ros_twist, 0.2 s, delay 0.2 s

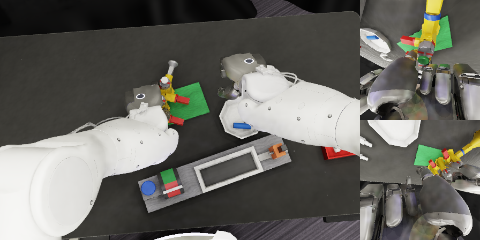R 539 -134 129, 5 16 -99, -96 28 0, 28, tips -49 -79 199, -46 -113 197, -28 -76 99, -8 -78 92, 10 -84 81. L 514 33 73, 9 -14 -99, 90 44 2, 29, tips -44 81 199, -43 121 200, -19 77 101, 2 79 94, 19 86 84. Camera 241 7 956, 25 -2 -97, -10 -100 0

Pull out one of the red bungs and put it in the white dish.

right_twist: {linear: {x: 0.000, y: 0.000, z: 0.000}, angular: {x: 0.00, y: 0.00, z: 0.00}}
right_gripper: {position: 0.030}
right_thumb: {thumb_x: 0.000, thumb_y: 0.000, thumb_z: 0.000}
right_index: {index_x: 0.000, index_y: 0.000, index_z: 0.000}
right_middle: {middle_x: 0.000, middle_y: 0.000, middle_z: 0.000}
right_ring: {ring_x: 0.000, ring_y: 0.000, ring_z: 0.000}
right_little: {little_x: 0.000, little_y: 0.000, little_z: 0.000}
left_twist: {linear: {x: -0.001, y: -0.001, z: -0.001}, angular: {x: 0.00, y: 0.00, z: 0.00}}
left_gripper: {position: 0.000}
left_thumb: {thumb_x: 0.000, thumb_y: 0.000, thumb_z: 0.000}
left_index: {index_x: 0.000, index_y: 0.000, index_z: 0.000}
left_middle: {middle_x: 0.000, middle_y: 0.000, middle_z: 0.000}
left_ring: {ring_x: 0.000, ring_y: 0.000, ring_z: 0.000}
left_little: {little_x: 0.000, little_y: 0.000, little_z: 0.000}
